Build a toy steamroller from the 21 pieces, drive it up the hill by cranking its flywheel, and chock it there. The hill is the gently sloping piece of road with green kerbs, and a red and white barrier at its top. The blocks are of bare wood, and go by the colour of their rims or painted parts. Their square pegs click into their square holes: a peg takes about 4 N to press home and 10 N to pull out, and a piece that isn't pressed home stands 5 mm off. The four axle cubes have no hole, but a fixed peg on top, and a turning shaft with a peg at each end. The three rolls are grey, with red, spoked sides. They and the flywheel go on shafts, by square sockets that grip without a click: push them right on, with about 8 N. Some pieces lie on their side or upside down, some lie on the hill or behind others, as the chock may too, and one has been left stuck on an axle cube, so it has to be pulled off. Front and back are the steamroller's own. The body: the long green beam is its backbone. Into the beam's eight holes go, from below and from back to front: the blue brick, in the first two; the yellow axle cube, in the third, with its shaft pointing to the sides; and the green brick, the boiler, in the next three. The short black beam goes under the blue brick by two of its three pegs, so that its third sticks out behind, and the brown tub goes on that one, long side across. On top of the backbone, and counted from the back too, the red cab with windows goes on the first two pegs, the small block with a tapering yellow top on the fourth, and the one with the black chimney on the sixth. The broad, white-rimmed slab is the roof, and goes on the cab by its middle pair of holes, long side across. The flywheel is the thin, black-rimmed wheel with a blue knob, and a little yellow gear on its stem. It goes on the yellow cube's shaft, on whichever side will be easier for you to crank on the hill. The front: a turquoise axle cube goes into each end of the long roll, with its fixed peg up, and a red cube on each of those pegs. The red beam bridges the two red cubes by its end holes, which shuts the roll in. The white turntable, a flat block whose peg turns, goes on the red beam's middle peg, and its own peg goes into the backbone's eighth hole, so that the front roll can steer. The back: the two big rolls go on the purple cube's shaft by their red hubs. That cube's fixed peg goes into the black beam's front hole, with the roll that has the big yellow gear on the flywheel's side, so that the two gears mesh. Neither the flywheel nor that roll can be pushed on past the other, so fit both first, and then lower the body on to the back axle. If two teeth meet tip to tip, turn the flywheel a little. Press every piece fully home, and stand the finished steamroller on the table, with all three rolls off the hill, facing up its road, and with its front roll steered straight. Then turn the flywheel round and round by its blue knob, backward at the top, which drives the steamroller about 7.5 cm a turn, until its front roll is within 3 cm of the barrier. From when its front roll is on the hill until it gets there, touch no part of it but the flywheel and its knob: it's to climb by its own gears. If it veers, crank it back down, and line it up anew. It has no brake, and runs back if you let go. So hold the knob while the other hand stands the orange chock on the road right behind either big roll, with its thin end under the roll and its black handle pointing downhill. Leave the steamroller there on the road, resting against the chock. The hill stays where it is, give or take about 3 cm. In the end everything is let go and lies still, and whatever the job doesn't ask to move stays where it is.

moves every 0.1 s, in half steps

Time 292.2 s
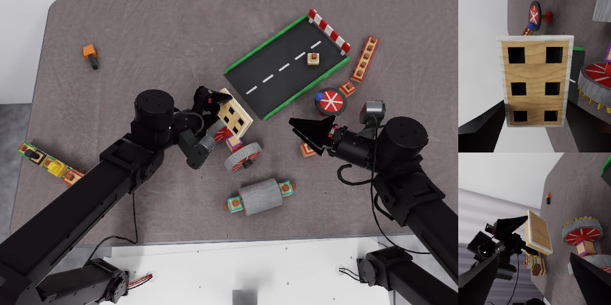C573 R530635308411517543526595517079 L499645323574537556469593480063

R443502424480458532500 L542456412532524450490
R448506420479458528500 L529456402531524453490
R454506424480462521500 L515458403527524459490
R454506430482466518500 L506462409524522464490
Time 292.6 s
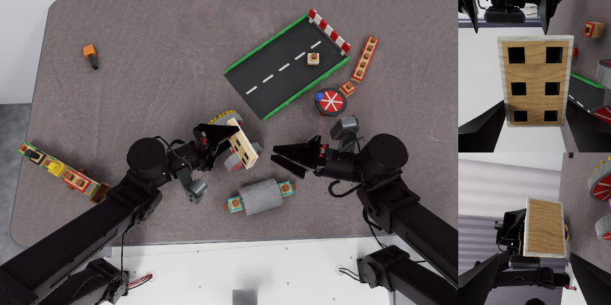C573 R520637293402505518507599508079 L503642305588509548492600496063

R453502459489478511500 L500468426521518472490
R451500485495490504500 L498472442517514478490
R470498501 L498476468512506487490
R490500506 L501480487508502493490
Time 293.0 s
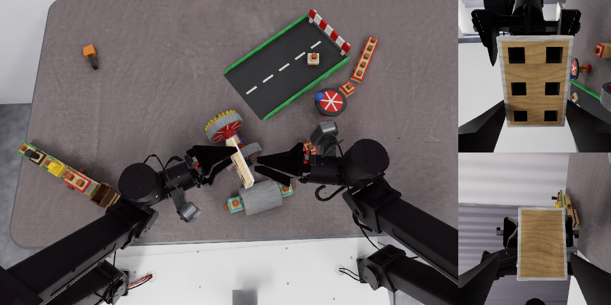C573 R513637289400503509503600505079 L503640296591497541502600504063

R498502505 L501484497
L500488500
L498488501
L498488501
L500490500
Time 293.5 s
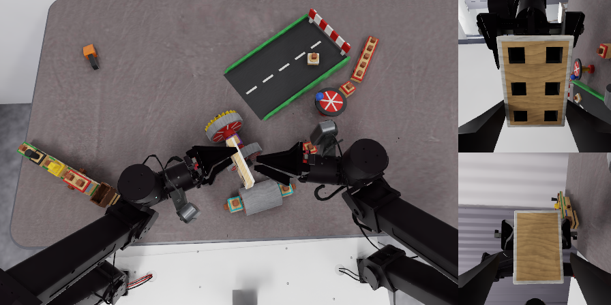C573 R513638290401503510503600505079 L503639296591495541503600505063

L500494500
hold
hold
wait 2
R487502501
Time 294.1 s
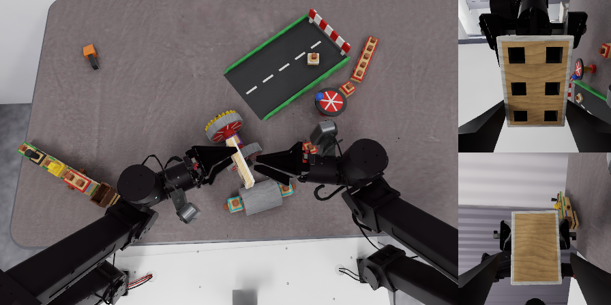C573 R513638290401503510503600505079 L503638296591495541503600506063

R475504502503500501500
R479502502
R484500502
R484498504
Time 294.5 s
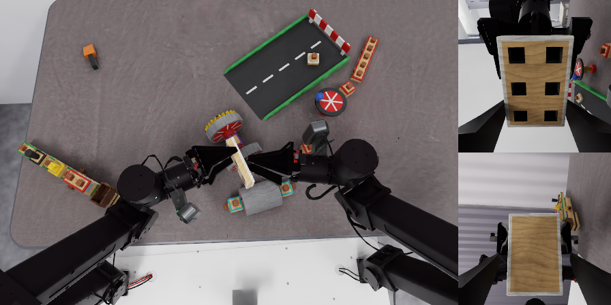C573 R509638290401502510503600506079 L503638296591495541503600506063

R484500502
R490500502
R490500502
R488500503
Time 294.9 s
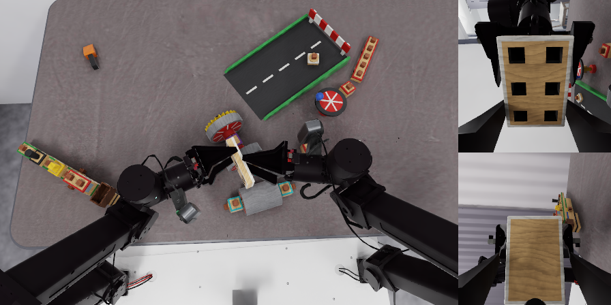C573 R506638291401502510503600506079 L503638296591495541503600506063

R486500502
R487502501
R492502501
R499500503
